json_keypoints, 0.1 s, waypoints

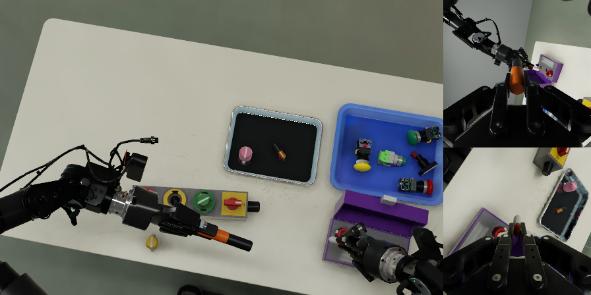R 281 -235 162, 25 44 -86, 74 48 46, 13. L 237 52 311, -12 -96 -24, -16 26 -95, 23. Camera 135 9 1374, 25 4 -97, 18 -98 0
{"right": {"points": [250.4, -287.5, 265.8, 268.6, -242.8, 154.7, 293.3, -226.9, 170.1]}, "left": {"points": [251.8, 167.7, 339.8, 233.7, 57.6, 290.6, 240.7, 46.5, 331.9]}}

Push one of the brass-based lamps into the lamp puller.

{"right": {"points": [217.0, -273.0, 278.2, 249.5, -179.8, 209.2, 262.7, -175.8, 223.7]}, "left": {"points": [251.4, 168.0, 340.2, 234.3, 56.4, 297.3, 238.7, 48.9, 324.5]}}
